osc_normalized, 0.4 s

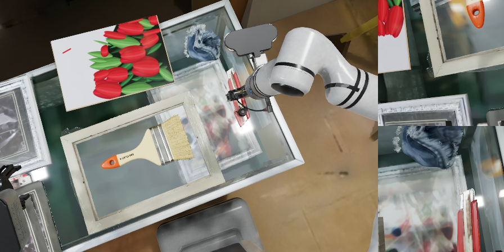R 407 -205 49, 18 -2 -98, -11 -99 0, 51. L 376 336 132, 41 -9 -91, -88 20 -42, 62. Camera 248 1 755, 18 -7 -98, -36 -93 0

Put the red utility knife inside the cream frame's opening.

[0.035, -0.001, -0.108, 0.000, 0.000, 0.000, -0.69, 0.000, 0.000, 0.000, 0.000, 0.000, 0.000, -0.99]
